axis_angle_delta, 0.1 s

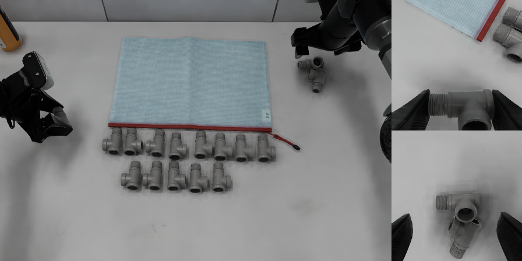R 557 -250 76, 29 2 -96, 10 -99 1, 76. L 394 268 55, 19 -49 -85, -87 -48 9, 54. Camera 38 -5 703, 46 1 -89, 2 -100 0

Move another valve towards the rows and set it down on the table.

right position: -0.3 -0.2 -0.4; rotation: -0.36 0.92 -0.14 1.3; gripper: 7.7
left position: -0.1 0.2 0.6; rotation: -0.65 -0.59 0.47 0.5; gripper: 1.3
